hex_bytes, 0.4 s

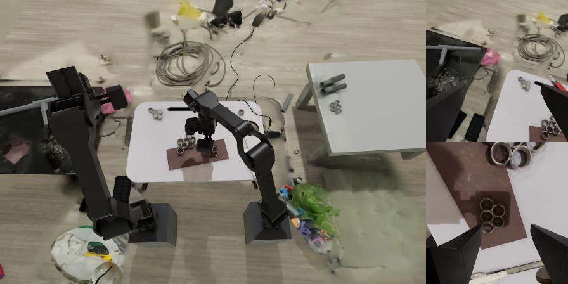R -20 869 460, 4 100 -3, 15 2 99, 56. L -347 566 427, -26 65 71, 94 -1 35, 86. Camera 943, -1 89 46, 100 1 0

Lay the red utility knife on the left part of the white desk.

80E8148017FE80581258C80A7EC7E48157FE7F1000
